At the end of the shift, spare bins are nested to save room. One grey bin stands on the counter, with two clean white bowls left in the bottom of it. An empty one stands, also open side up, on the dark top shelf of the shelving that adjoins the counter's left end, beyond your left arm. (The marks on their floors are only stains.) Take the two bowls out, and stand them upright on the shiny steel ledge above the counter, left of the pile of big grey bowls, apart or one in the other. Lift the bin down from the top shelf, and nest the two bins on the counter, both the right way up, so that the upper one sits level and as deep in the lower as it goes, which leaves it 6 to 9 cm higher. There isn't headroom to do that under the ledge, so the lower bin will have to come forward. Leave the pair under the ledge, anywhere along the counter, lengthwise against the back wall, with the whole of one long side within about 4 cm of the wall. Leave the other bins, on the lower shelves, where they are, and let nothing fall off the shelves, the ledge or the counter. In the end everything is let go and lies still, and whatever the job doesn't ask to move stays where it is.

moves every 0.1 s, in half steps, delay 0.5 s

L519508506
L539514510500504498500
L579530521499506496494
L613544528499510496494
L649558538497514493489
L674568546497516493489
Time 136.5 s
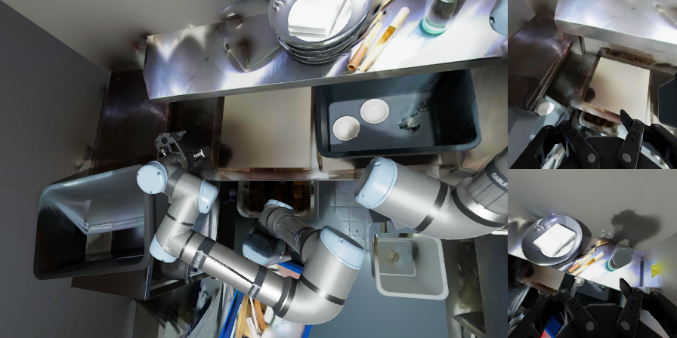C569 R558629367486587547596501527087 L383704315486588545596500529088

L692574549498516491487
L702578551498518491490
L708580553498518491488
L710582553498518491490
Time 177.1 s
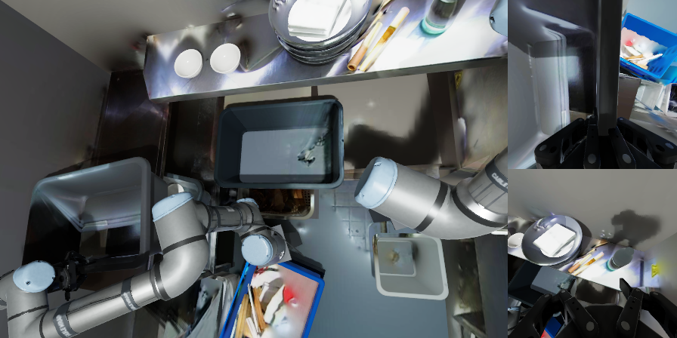C569 R558629367486587547596501527087 L290697218498599515514515402010

L670462594490508500490
L674468595490510500490
L678472595490510500490
L680476596490510500490
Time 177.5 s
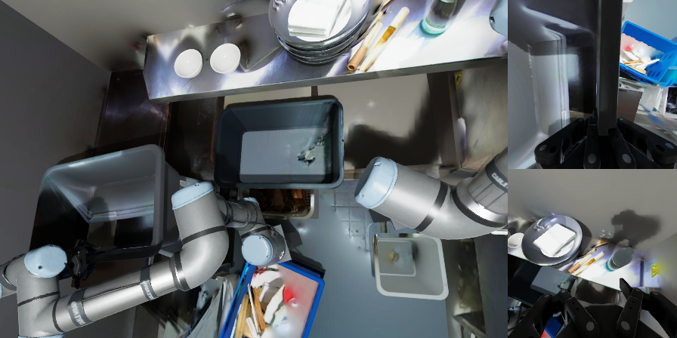C569 R558629367486587547596501527087 L308691229499599512512512401010

L682478594490510500490
L684480595490512500490
L684480595490512500490
L685480593490512498490
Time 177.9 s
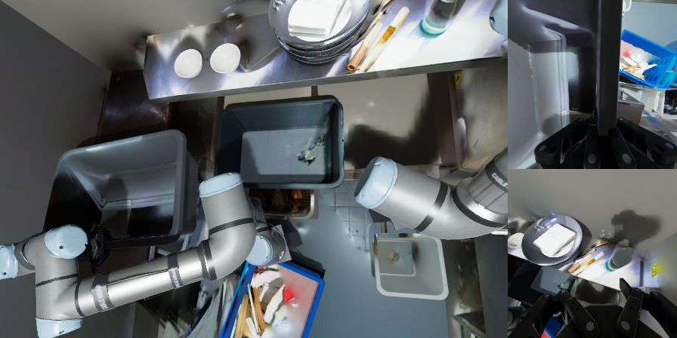C569 R558629367486587547596501527087 L326686239499600509509509401010

L683480592490512498490
L674482586490510500490
L664482582492510500490
L645486570492508500490
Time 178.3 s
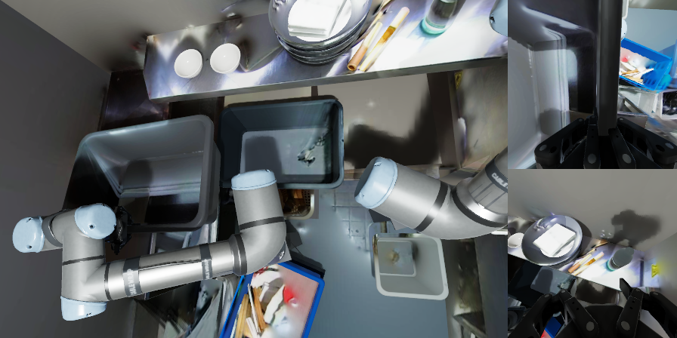C569 R558629367486587547596501527087 L347683251499600505505505400010

L628486562494508501490
L602490548494506501490
L580490538496506501490
L555492522
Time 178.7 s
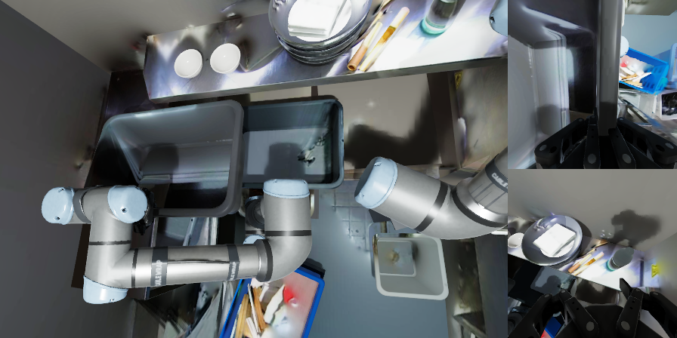C569 R558629367486587547596501527087 L372680265500600501500501400010

L532496511
L518496504
L508498500
L504498499
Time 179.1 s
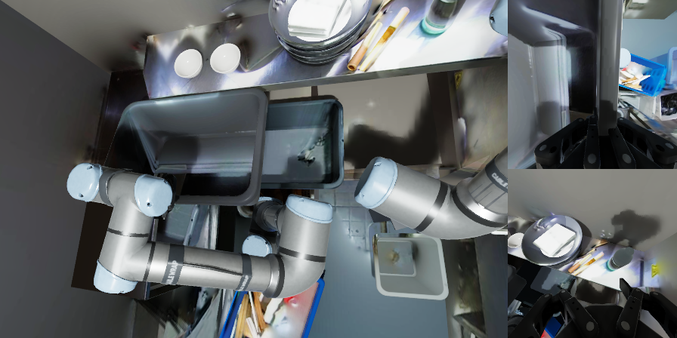C569 R558629367486587547596501527087 L386679272500600499497499400010

hold
hold
hold
hold
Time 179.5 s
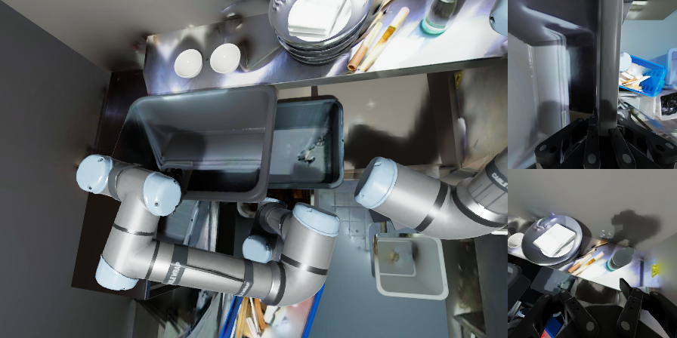C569 R558629367486587547596501527087 L390679274500600499496499400010

hold
hold
hold
L515504499
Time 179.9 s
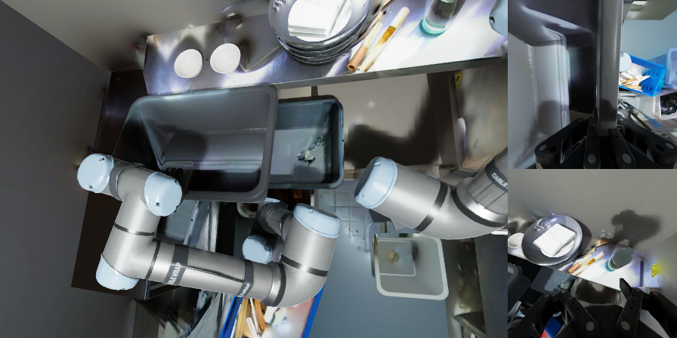C569 R558629367486587547596501527087 L390678274500600498495498400010

L529506498
L558512496
L585516496
L616526494
L639532491
L651546492
L657558491
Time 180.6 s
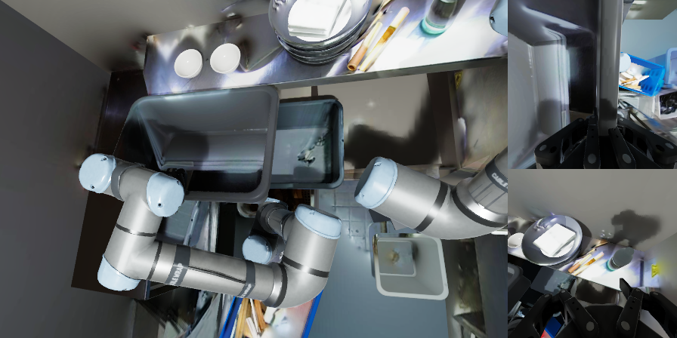C569 R558629367486587547596501527087 L392679274499600498495498400010

L653572492
L647582491498500500490
L637592492
L630598493
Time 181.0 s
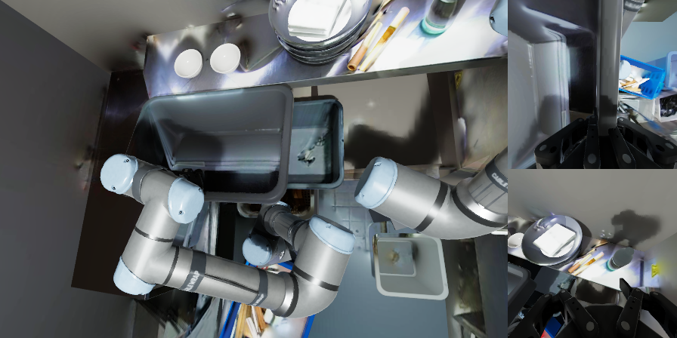C569 R558629367486587547596501527087 L407681273499600498495498400010

L608604503496500499490
L589606513
L561604529494500501490
L539600545
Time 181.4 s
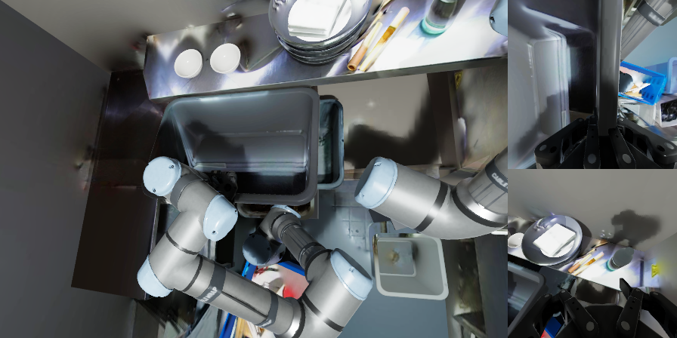C569 R558629367486587547596501527087 L423689272499600498495498400010

L524584571
L516570589
L512554607
L510544617
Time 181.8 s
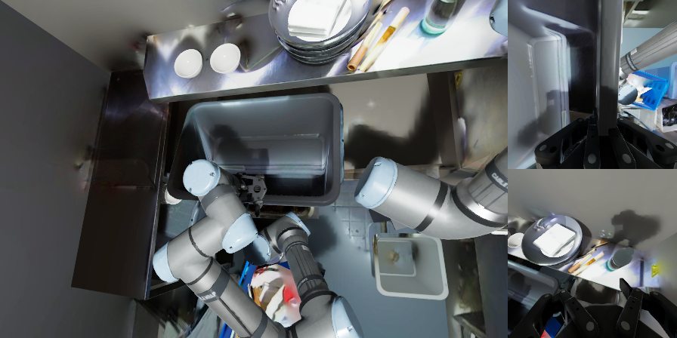C569 R558629367486587547596501527087 L436701273500600497495497400010

L509538621
L509538623
L508554596506500499490
L505572571515500499490
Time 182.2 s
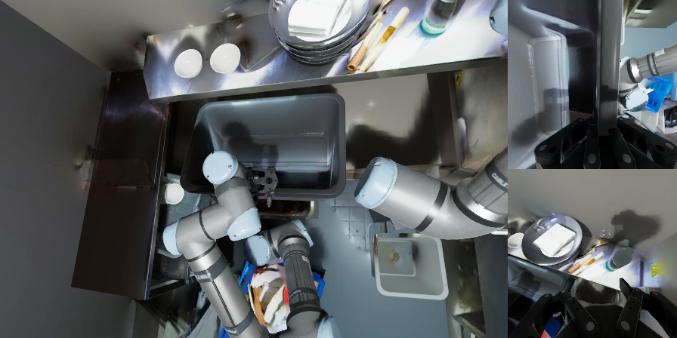C569 R558629367486587547596501527087 L440711280499600495495495400010

L505588536521500498490
L504600509525500497490
L501602494525500497490
L501604486525500497490
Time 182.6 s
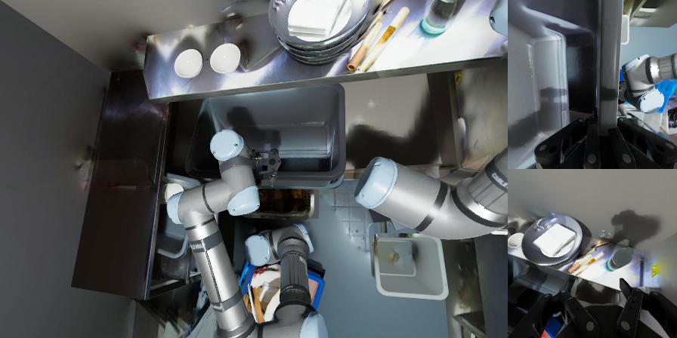C569 R558629367486587547596501527087 L441716294499600495495495400010

L499602485521500498490
L499600485519500498490
L501598486517500497490
L501596488515500499490
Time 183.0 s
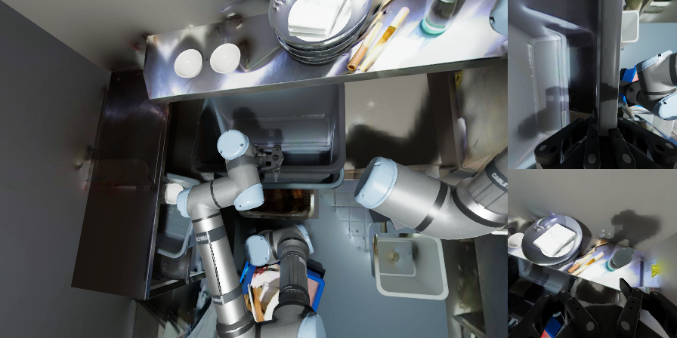C569 R558629367486587547596501527087 L441725300499600502495502400010

L500588490515500499490
L500580492515500499490
L501568494515500499490
L501558496515500499490
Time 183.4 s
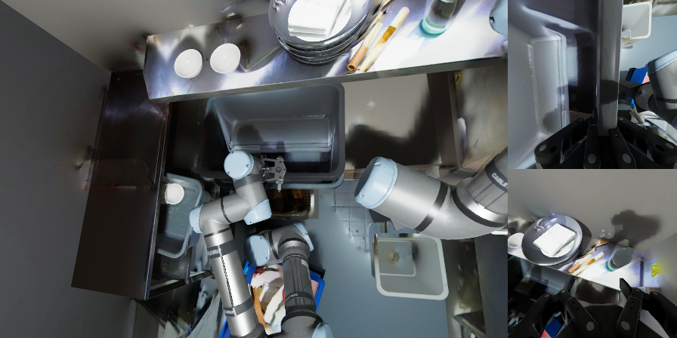C569 R558629367486587547596501527087 L441738298500599511495511401010

L502540498511500498490
L502526500507500497490
L502514502
L502508502
